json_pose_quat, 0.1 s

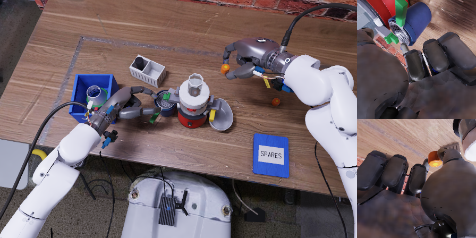R 593 -73 205, -5 34 -94, -99 -11 1, 19, tips -48 -149 228, -47 -177 231, -20 -138 138, 3 -141 131, 16 -149 122. L 486 122 118, 11 -88 -46, 80 35 -49, 55, tips -76 139 214, -75 204 215, -36 150 119, -14 155 117, 2 161 108. Camera 187 0 810, 36 6 -93, 17 -99 0
{"right": {"position": [0.593, -0.073, 0.205], "rotation": [0.115, -0.734, 0.656, 0.134], "gripper": 0.019, "thumb": [-0.048, -0.149, 0.228], "index": [-0.047, -0.177, 0.231], "middle": [-0.020, -0.138, 0.138], "ring": [0.003, -0.141, 0.131], "little": [0.016, -0.149, 0.122]}, "left": {"position": [0.486, 0.122, 0.118], "rotation": [0.272, 0.359, 0.777, -0.440], "gripper": 0.055, "thumb": [-0.076, 0.139, 0.214], "index": [-0.075, 0.204, 0.215], "middle": [-0.036, 0.150, 0.119], "ring": [-0.014, 0.155, 0.117], "little": [0.002, 0.161, 0.108]}}

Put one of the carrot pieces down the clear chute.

{"right": {"position": [0.582, -0.059, 0.229], "rotation": [0.114, -0.751, 0.637, 0.130], "gripper": 0.000}, "left": {"position": [0.486, 0.118, 0.118], "rotation": [0.271, 0.341, 0.782, -0.447], "gripper": 0.057, "index": [-0.075, 0.203, 0.215]}}
